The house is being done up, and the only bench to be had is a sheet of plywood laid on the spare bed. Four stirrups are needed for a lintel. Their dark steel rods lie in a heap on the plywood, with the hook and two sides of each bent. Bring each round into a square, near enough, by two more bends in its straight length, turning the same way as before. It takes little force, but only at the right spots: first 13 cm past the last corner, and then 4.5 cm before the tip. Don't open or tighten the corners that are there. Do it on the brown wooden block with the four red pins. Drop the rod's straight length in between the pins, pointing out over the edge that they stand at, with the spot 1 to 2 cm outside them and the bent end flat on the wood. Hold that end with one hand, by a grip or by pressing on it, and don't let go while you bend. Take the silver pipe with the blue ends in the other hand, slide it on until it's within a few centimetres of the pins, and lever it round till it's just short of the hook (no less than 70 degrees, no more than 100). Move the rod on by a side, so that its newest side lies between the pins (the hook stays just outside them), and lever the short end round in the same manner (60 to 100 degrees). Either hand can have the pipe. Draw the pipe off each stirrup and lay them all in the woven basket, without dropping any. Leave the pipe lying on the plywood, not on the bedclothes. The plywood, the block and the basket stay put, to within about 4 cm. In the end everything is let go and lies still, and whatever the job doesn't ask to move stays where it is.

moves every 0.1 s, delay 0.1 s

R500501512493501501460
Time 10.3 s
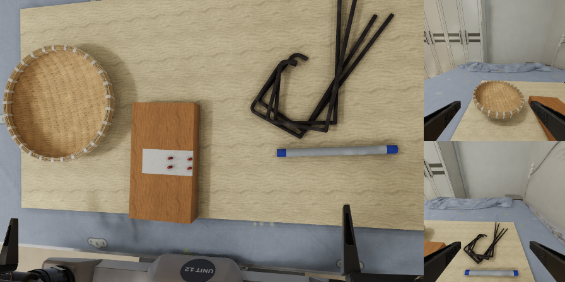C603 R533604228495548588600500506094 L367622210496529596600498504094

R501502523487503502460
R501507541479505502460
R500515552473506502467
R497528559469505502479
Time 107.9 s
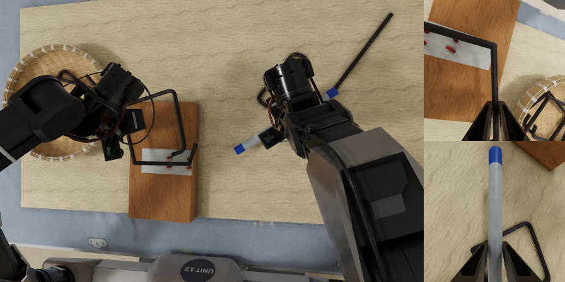C603 R507671253490599506456490589018 L416656254482598495405481475008

R551504455494528495490 L440492509502483500492
R548504456495526495490 L431493509501481500492
R546504458495526495490 L428493510502480499492
R533510469496519497490 L427494510502480500492
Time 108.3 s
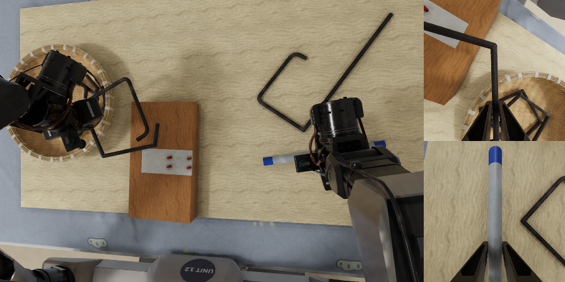C603 R523673239497600502488498599018 L394655256484598490412481456008

R522515479497512498490 L427494509502480500492
R511518489498506499490 L432495509502481500492
R506518492497502499490 L435496508502482501492
R503512494497501499522 L450505507501486500493
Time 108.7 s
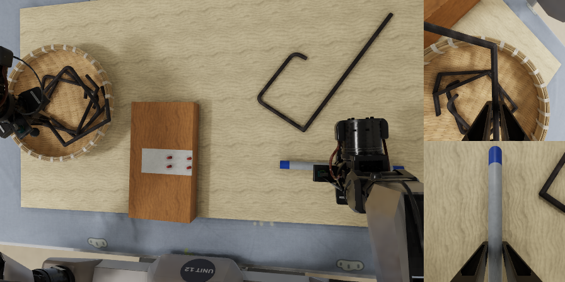C603 R530678233499600501502499600018 L364654260487598488429482432008

R503505495498501499522 L464515505500490500492
R503500497499501499517 L481519503500495500492
R502498497 L493519502
R502486497 L500510500
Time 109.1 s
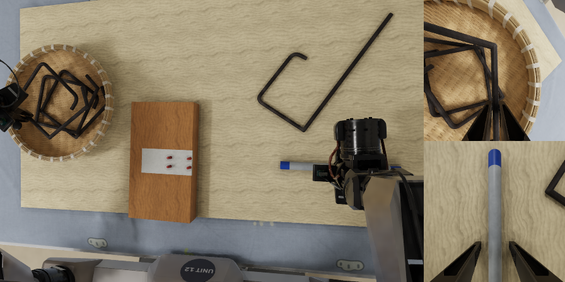C603 R530678232499600500503500600038 L354661261488598486436482426008

R502474497 L500503500
R502468506501509499500
R501467513501517498500 L500498502
R499480520501526496500 L500498501
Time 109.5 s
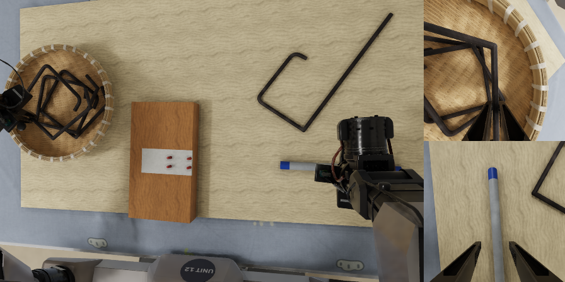C603 R531669232500600498512502599039 L354662260488598486436482426008

R497493524501534495500 L501498501
R496502523499535495496 L500498501
R496507522498535495500
R496508522498535495500
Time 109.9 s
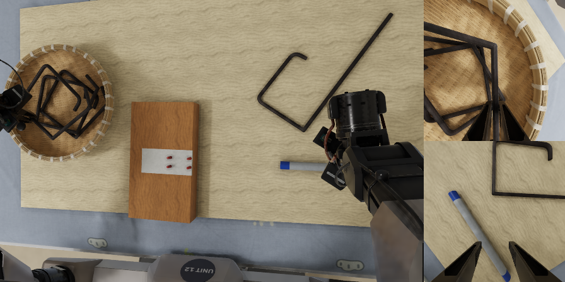C603 R530664244507600500565496576036 L354662260488598486435482426008

R496508522498535496500
R497508522498536496500
R497509523498536495500
R497509523497536495494
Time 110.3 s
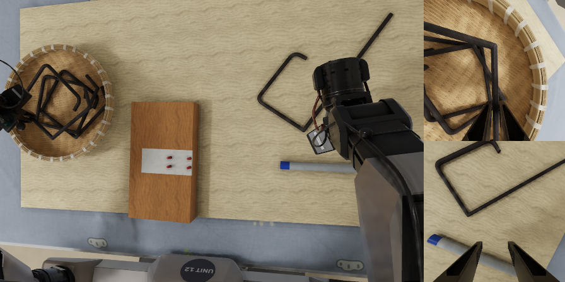C603 R528665253510599495595491529035 L354662260488598486435482426008

R496510523497536495494
R497510523498536495495
R496511522498535495500
R497510521497533496500
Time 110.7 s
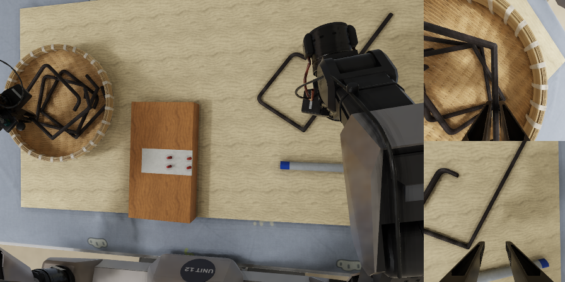C603 R526665262512599489597487481029 L354662260488598486435482426008

R497510520497530496500
R499510514498522497500
R500510509498514498500
R502508502497507498500
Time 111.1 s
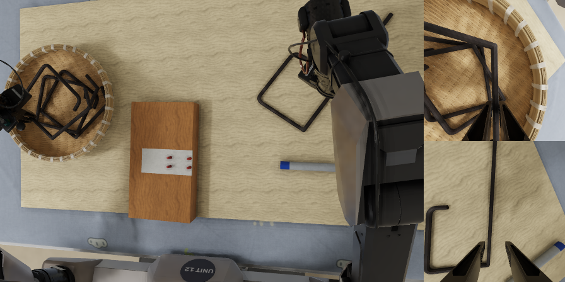C603 R524666270510598484581483445028 L354662260488598486435482426008

R502507500
R502506497
R502505497
R502505497
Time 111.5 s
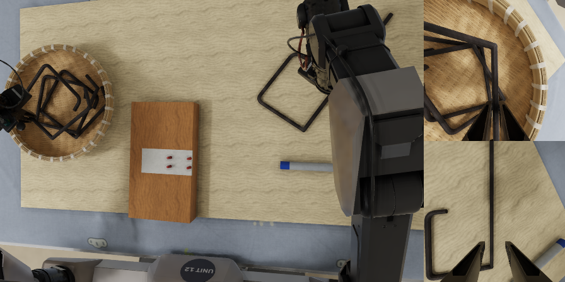C603 R524667270510598483580482443028 L354662260488598486435482426008

R503505497
R502504497
R501502498
hold
hold
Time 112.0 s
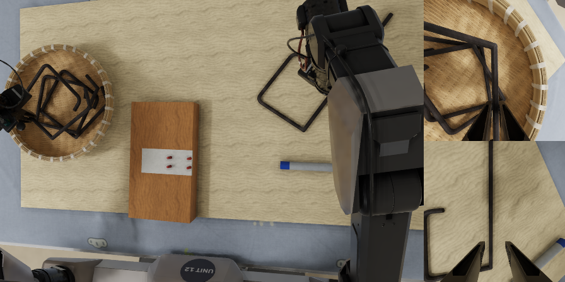C603 R524668270511598482580481444028 L354662260488598486435482426008

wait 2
R501509501 L501506500
R501517502 L501513500
R502524501 L500519499
R503526500500501500500 L500522497499499500492
R503523500 L501519497
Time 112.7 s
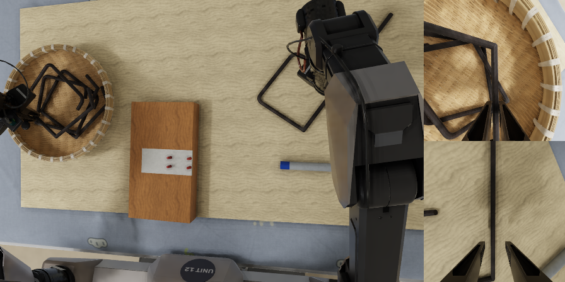C603 R524675270511598483580481443028 L354667261488599488435483425008

R502519500 L501515497
R501513500 L501508498499500500514
R501509500 L501503498499500500513
R501506500500500500472 L500500498499500500510
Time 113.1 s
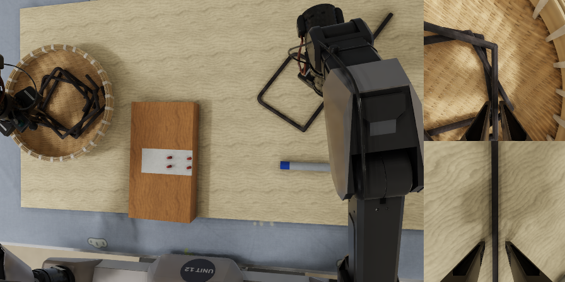C603 R525680270511598483580481443028 L354670261489599488436483425019

R501506500500500500472 L500498498
R502505497499500500486 L500489498
R500504498499500500492 L500480498
R500504498499500500492 L500470500
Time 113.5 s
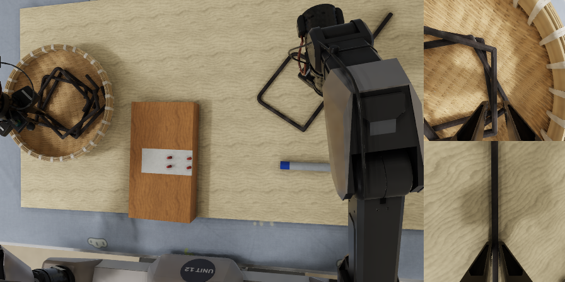C603 R525680271511598483580481443008 L355667261489599487436483425020

R500505498499500500492 L499464500
R500500498 L499470501
R500495499 L499479501
R500486499 L499490499
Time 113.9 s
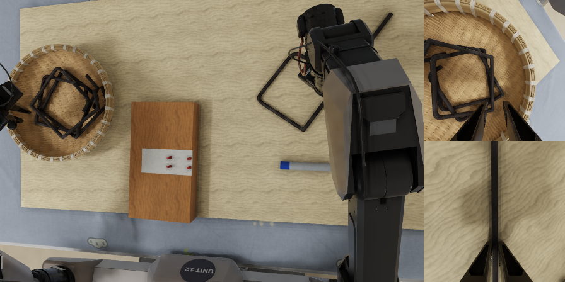C603 R525680271511598483580481443008 L355654261489599489435484426020

R500477499 L499499498
R500467501 L499502498
R499457507503500501492 L499503498
R498456509504500501492 L499503498
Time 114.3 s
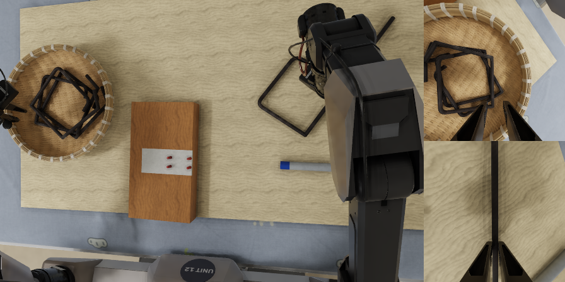C603 R526674268512597478580477444008 L355652262489599489435484425020

R498460508505500501492 L499503498
R499469506504500501492 L499502498
R499474505503500501492 L499502499
R499482504503500501492
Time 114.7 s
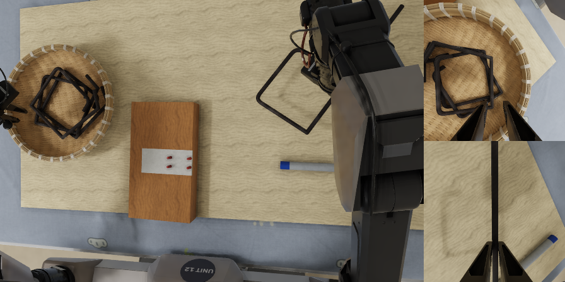C603 R526663269511597479580479444008 L355653261489599488435484426020

R499487504503500500492
R499490503503500500492
R499491503503500500492
R499491503503500501492
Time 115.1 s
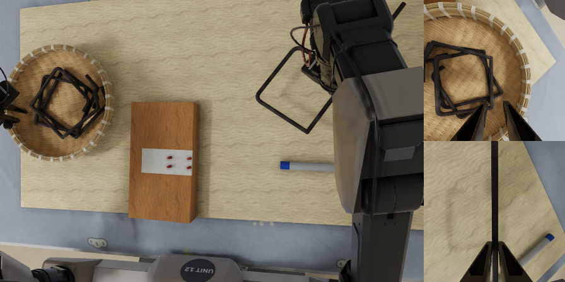C603 R526662269511597479580479444008 L355653261489599488435483426020

R499491504503500501492
R499492504
R499496502
hold
